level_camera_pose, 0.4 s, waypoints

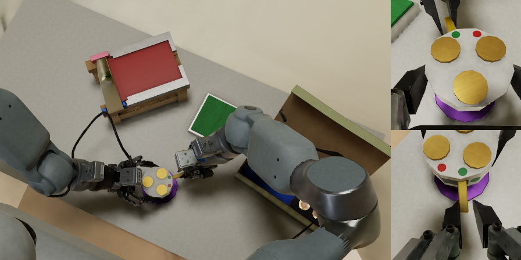R -36 1289 205, -50 85 -19, -31 3 95, 16. L -95 1288 181, 77 64 1, 1 1 -100, 78. Camera 1380, 0 97 24, 100 0 0
R491822301450585481469503595016 L476822295577564501501501400078

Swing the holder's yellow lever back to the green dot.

R491821300449585483469500595015 L476822295577564499499500400038
